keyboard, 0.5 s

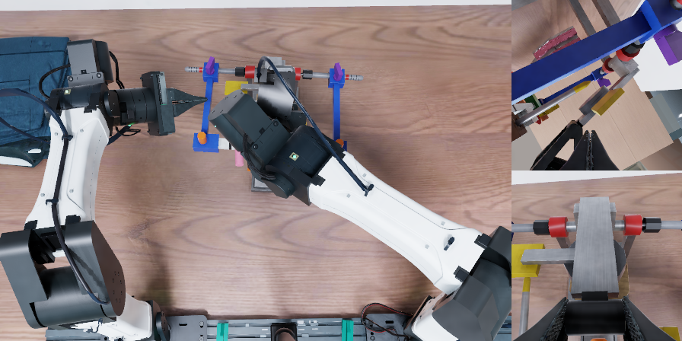R 26 653 345, 4 62 78, 100 0 -5, 32. L -98 660 364, 86 39 31, -9 -49 86, 0. Camera 891, 0 94 33, 100 0 0

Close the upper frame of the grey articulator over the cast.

R> a1 r2 s1 k2 x10
